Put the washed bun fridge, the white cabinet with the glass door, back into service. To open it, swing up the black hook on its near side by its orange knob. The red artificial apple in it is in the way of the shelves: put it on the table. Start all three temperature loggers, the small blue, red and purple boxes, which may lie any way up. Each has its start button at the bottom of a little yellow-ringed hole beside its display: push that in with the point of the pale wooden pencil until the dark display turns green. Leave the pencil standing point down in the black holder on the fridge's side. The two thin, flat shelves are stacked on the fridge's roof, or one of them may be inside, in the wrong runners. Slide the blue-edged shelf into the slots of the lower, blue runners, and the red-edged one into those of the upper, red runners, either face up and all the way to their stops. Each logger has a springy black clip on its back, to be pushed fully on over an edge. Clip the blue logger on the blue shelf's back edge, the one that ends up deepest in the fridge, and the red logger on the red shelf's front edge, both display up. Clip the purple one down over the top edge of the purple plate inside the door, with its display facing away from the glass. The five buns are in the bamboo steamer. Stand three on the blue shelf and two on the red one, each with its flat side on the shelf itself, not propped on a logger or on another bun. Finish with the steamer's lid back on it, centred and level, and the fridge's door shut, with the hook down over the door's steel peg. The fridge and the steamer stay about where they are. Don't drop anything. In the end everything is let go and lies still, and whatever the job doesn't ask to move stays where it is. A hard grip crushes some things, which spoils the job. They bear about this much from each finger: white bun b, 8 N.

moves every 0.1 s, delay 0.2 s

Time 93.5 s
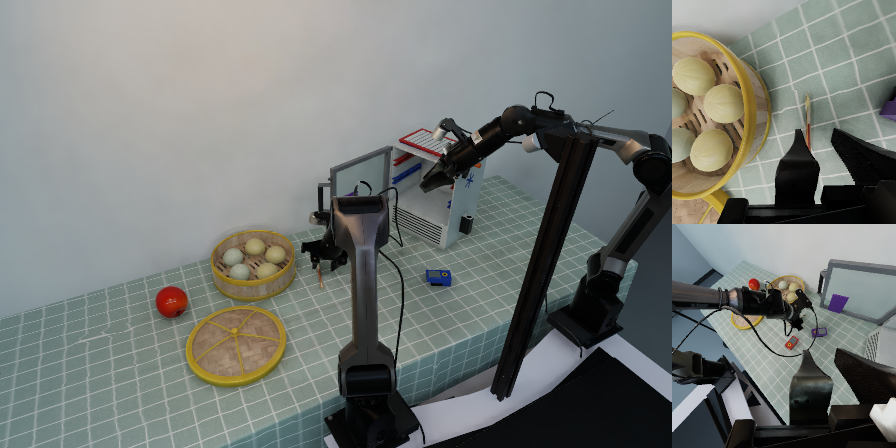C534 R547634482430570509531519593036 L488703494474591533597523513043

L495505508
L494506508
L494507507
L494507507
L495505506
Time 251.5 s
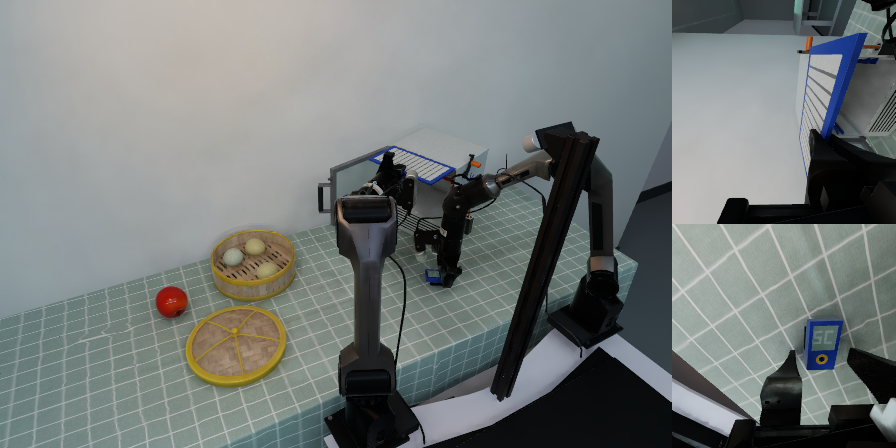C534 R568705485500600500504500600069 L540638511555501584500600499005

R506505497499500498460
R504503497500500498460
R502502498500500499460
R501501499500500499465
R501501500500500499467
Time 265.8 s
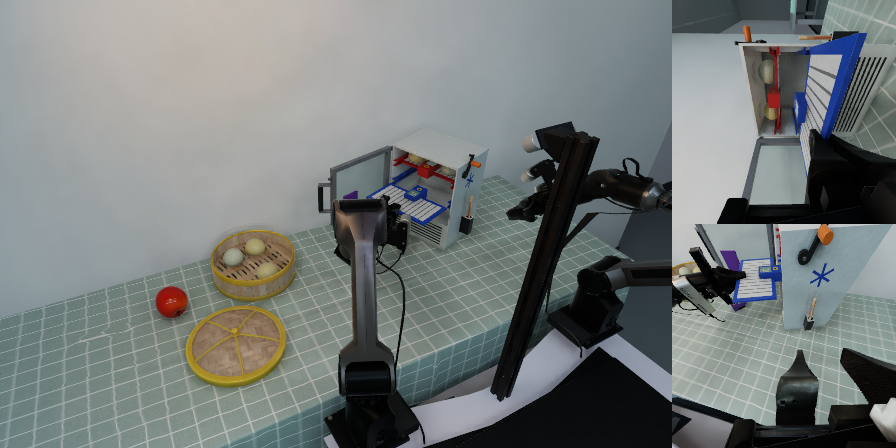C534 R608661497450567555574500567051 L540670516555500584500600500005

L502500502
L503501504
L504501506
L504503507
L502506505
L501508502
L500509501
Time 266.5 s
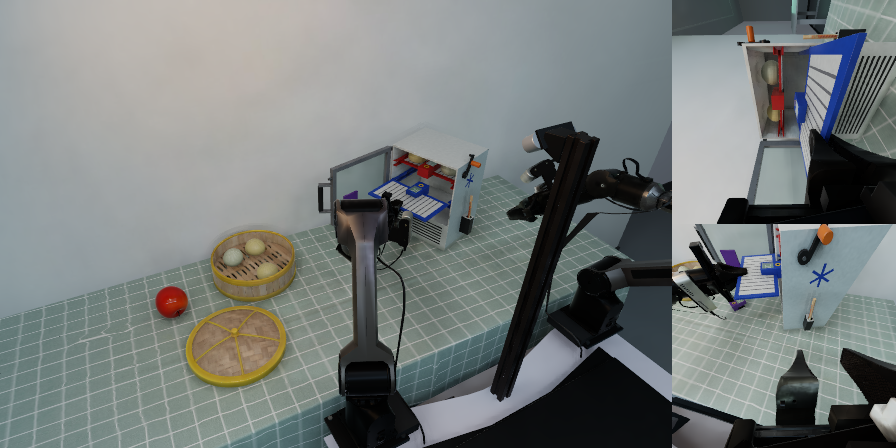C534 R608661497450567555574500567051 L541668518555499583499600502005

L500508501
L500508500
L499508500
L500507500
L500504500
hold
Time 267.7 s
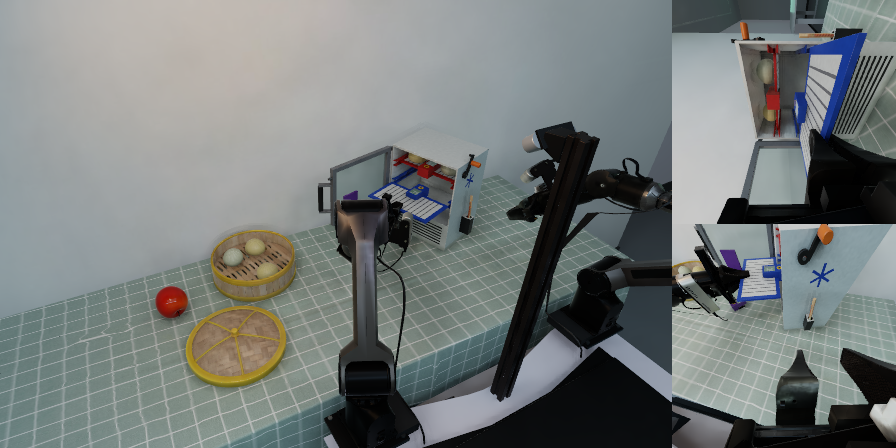C534 R608661497450567555574500567051 L541671519554501584499600499005

L505497506
L505496507499500501496
L506496505
L506497504
L505497504
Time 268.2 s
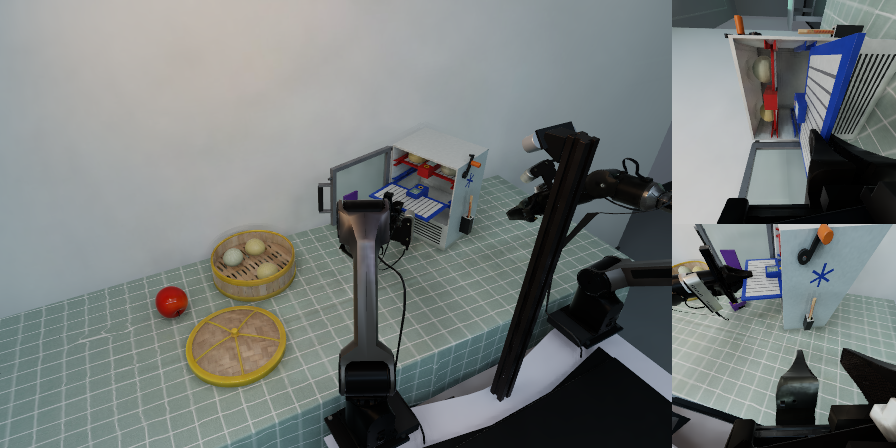C534 R608661497450567555574500567051 L542671520553503584499600497005

L505497504
L505497504
L505497504
L504497504
L504497503
L504497504
L504497504
L504497504
L504497504
L504497504
L500497500501501501496
L496497497
L494498495501502500496
L494498495
L494498493
L494497491502502500496
L494497490502502499496
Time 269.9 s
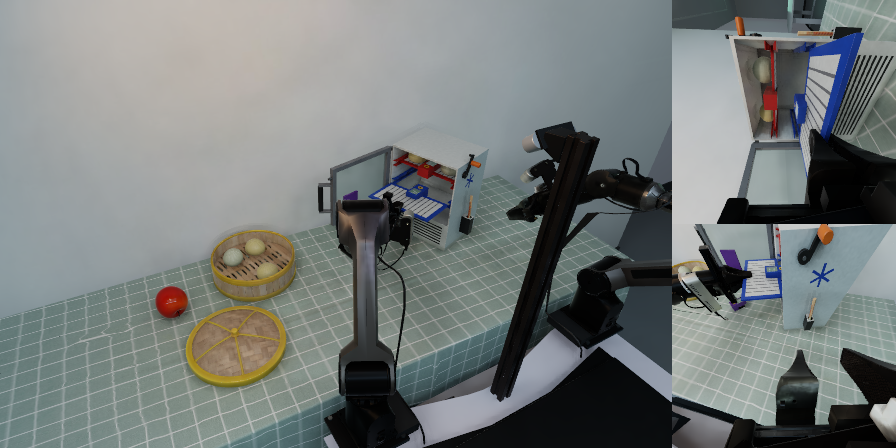C534 R608661497450567555574500567052 L541671520554503584499600497005

L494495490503503499496
L495494491503503500496
L497493493503502500496
L498494494
L499493495
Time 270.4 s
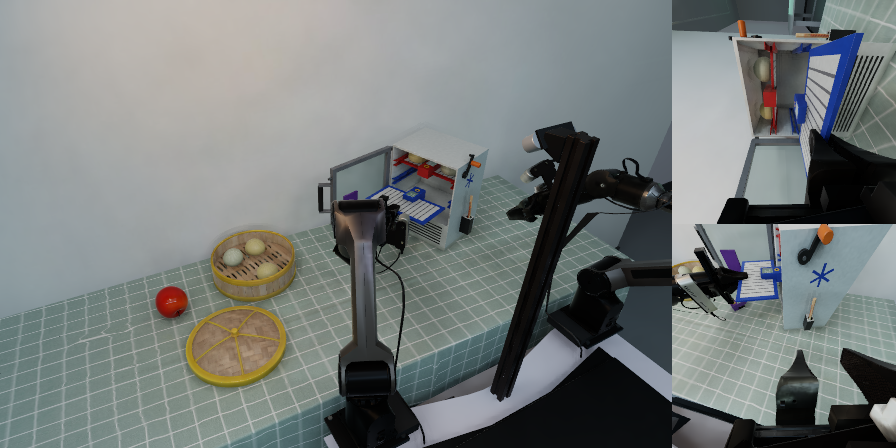C534 R608661497450567555574500567052 L539672518556503583500600497005

L500493496
L500493497
L500493497
L500494497
L500496498
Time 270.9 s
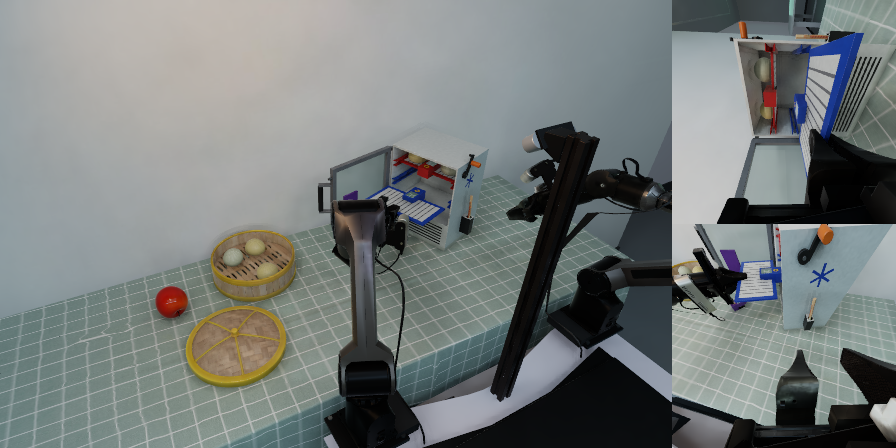C534 R608661497450567555574500567052 L539672517556502583500600498005

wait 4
L502501501
L505501503
L505501503
L505501505500501500496
L506502507
L505502507
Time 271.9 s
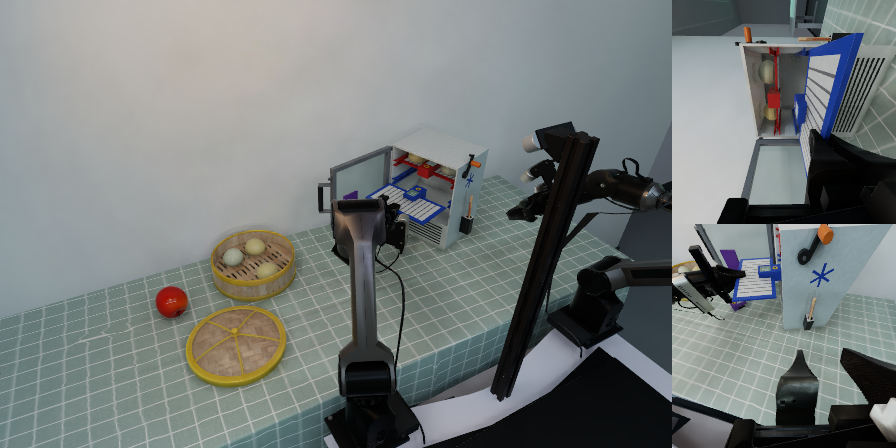C534 R608661497450567555574500567052 L539670517557500582500600500005

L505504505
L504506504
L503506503
L503506503
L502505502
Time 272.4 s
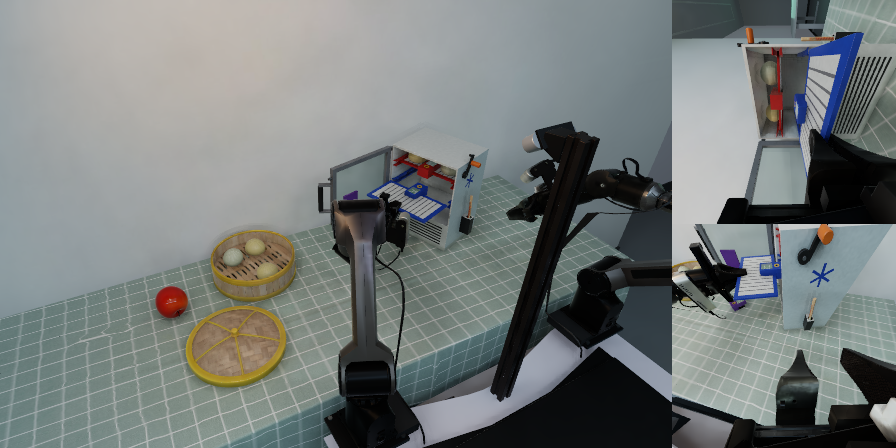C534 R608661497450567555574500567052 L540670518557499582500600501005

L501503502
L500502501
L500500501
hold
hold
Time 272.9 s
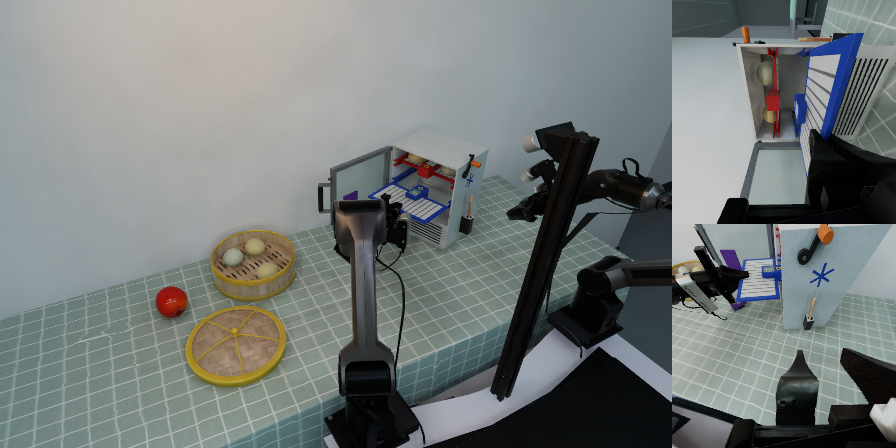C534 R608661497450567555574500567052 L541671518558501582500600499005

hold
L501499502
L503499504
L504498506499499501496
L505499507
L505499507
L505498507499499501496
L503498504
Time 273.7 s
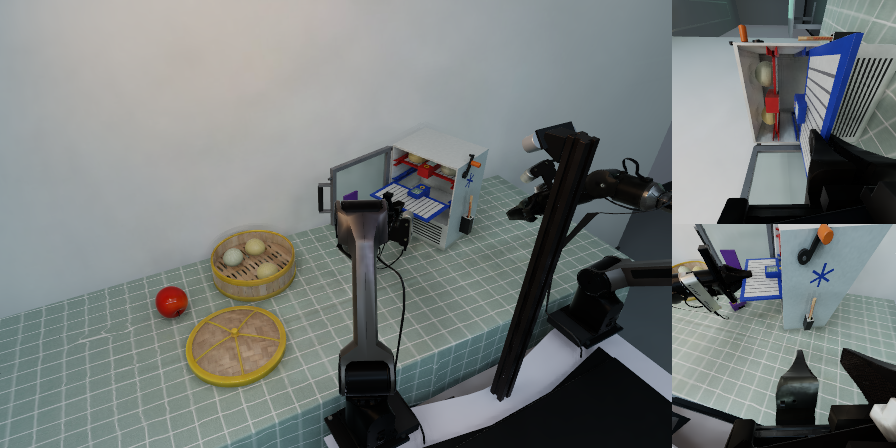C534 R608661497450567555574500567052 L543671520557502582498600499005

L501499502
hold
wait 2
L502499504501500499496
L505500507
L508500509502500498496
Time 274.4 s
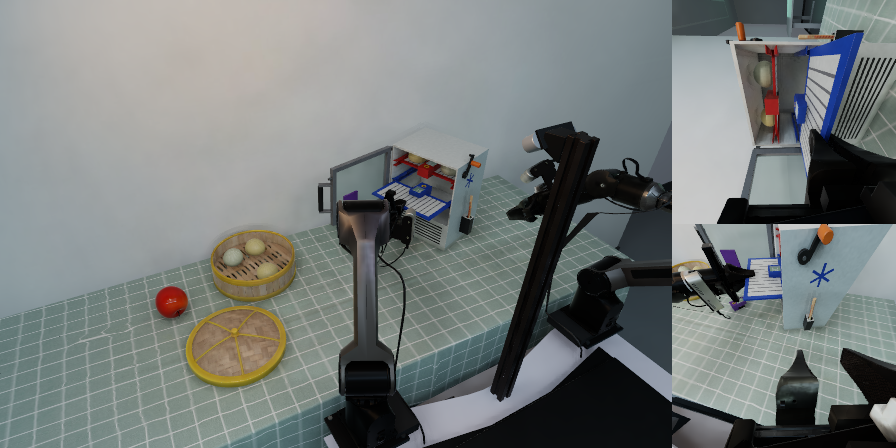C534 R608661497450567555574500567052 L544670522557503582498600498005

L510501510
L510501510
L508500510
L507500508
L504500505
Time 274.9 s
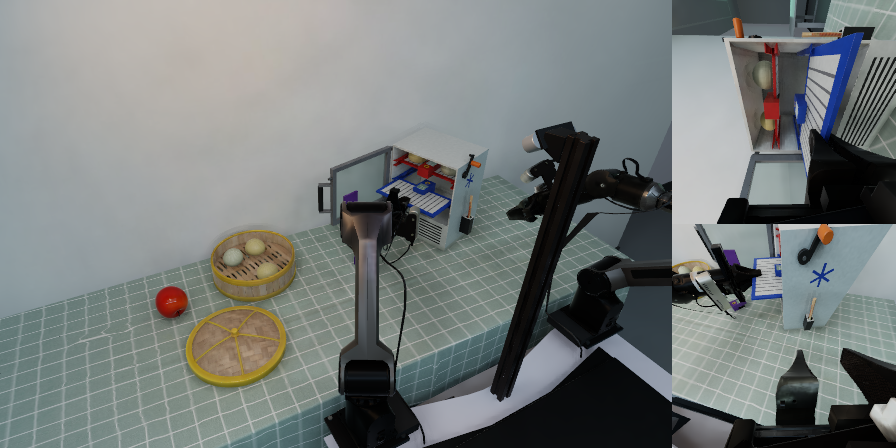C534 R608661497450567555574500567052 L548670526557501582499600499005

L504500505
L504500506
L506500506
L504500504
L503500503
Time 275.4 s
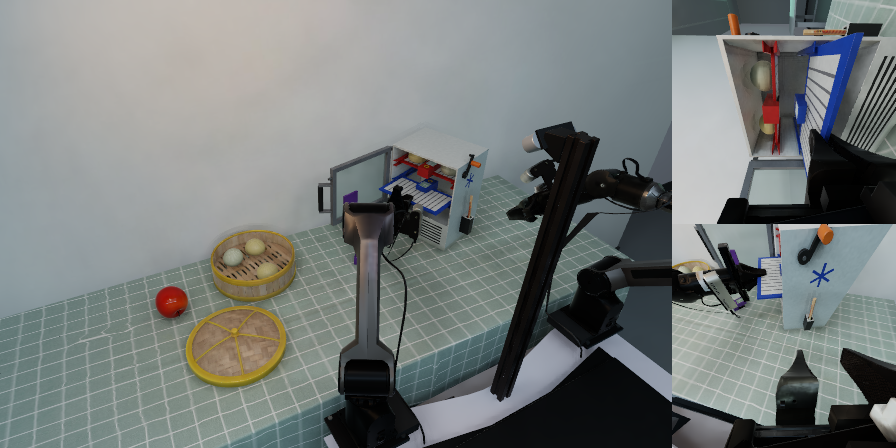C534 R608661497450567555574500567052 L550670528557501582499600499005

L502500502
L501500502
hold
hold
hold
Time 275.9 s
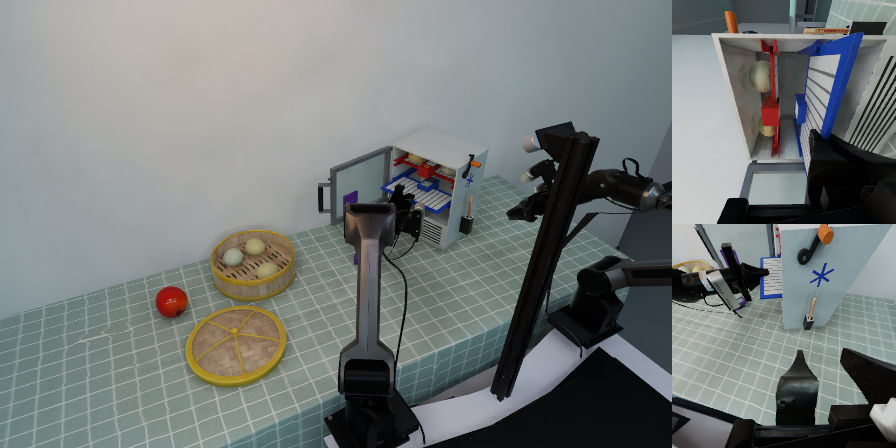C534 R608661497450567555574500567052 L550670529557501582499600499005

L500500500501500499532
L500500500501500499532
L500500500501500500523
L501504499
L501506499
